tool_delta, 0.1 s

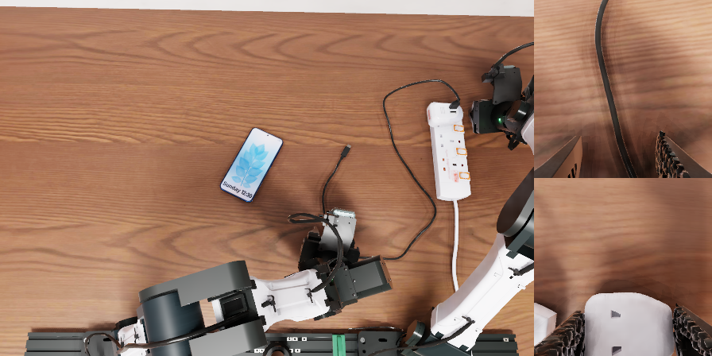R 492 867 456, 3 84 54, 99 -9 8, 48. L 138 879 188, 12 70 70, 98 2 -19, 40. Camera 898, 2 94 33, 100 -2 0

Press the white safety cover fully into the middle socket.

R484504463498503499456 L512501489500500500501
